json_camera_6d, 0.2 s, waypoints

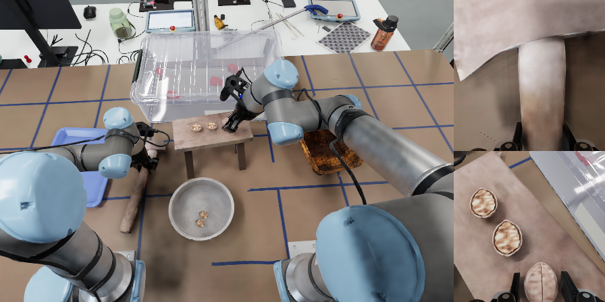R 5 -91 907, -43 28 86, 44 -76 47, 43. L -306 72 1029, 1 52 86, 99 14 -9, 39. Camera 935, -1 -52 -85
{"right": {"position": [0.005, -0.091, 0.907], "rotation": [-0.786, -0.584, -0.204, 0.443, -0.762, 0.473], "gripper": 0.043}, "left": {"position": [-0.306, 0.072, 1.029], "rotation": [0.162, -0.846, 0.509, 0.987, 0.136, -0.088], "gripper": 0.039}}

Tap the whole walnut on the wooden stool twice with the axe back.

{"right": {"position": [0.009, -0.092, 0.904], "rotation": [-0.559, -0.643, -0.524, 0.440, -0.765, 0.470], "gripper": 0.043}, "left": {"position": [-0.306, 0.072, 1.029], "rotation": [0.161, -0.846, 0.508, 0.987, 0.136, -0.087], "gripper": 0.000}}
